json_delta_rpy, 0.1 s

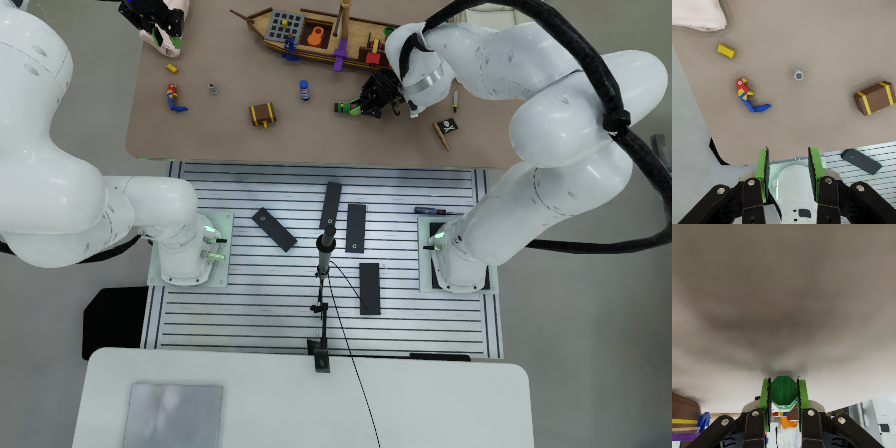R 369 -80 21, 0 66 -75, -100 0 0, 25. L 388 380 252, 0 0 -100, -17 -99 0, 38. Camera -240 -26 1003, 25 0 -97, 3 -100 1

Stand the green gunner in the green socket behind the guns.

{"right": {"position": {"x": 0.6, "y": -1.2, "z": 20.6}, "grip": 0.00}}
